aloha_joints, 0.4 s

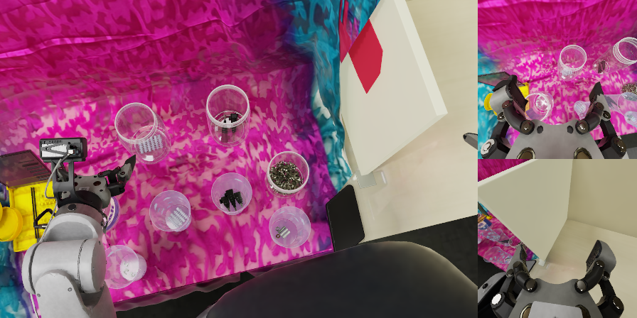R joints -96 -70 148 -118 -13 -48 74, 354 -440 347, 88 39 -28, 40 -92 -2, 121. L joints 89 -83 -94 -127 77 -8 -64, 459 244 251, 81 -13 -57, -17 -99 -1, 121. Camera 195 36 1046, 25 -6 -97, -23 -97 0
[1.545, -1.456, -1.638, -2.214, 1.342, -0.139, -1.120, 1.00, -1.676, -1.219, 2.579, -2.061, -0.222, -0.837, 1.287, 1.00]

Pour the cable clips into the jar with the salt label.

[1.733, -1.440, -1.708, -2.226, 1.297, -0.234, -0.896, 0.90, -1.676, -1.219, 2.579, -2.061, -0.222, -0.837, 1.287, 1.00]
